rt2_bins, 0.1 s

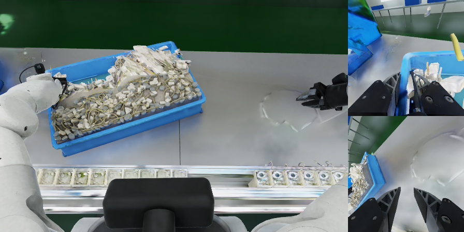R 495 -500 184, 39 48 -79, -21 -79 -58, 29. L 662 499 75, 68 38 -62, 42 -90 -10, 15. Camera -5 -6 850, 55 -3 -84, -1 -100 3

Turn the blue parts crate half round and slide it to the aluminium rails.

0 128 128 128 128 128 128 159 128 129 129 128 128 128 210
